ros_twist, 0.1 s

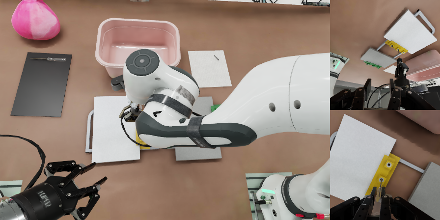R 272 -14 129, 1 0 -100, 45 -89 0, 10. L 65 97 318, 46 -58 -67, 78 62 0, 38. Camera 10 -9 859, 37 -11 -92, -4 -99 10

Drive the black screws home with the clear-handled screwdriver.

right_twist: {linear: {x: 0.010, y: -0.002, z: 0.074}, angular: {x: 0.00, y: 0.00, z: 0.00}}
right_gripper: {position: 0.000}
left_twist: {linear: {x: 0.000, y: 0.000, z: 0.000}, angular: {x: 0.00, y: 0.00, z: 0.00}}
left_gripper: {position: 0.038}
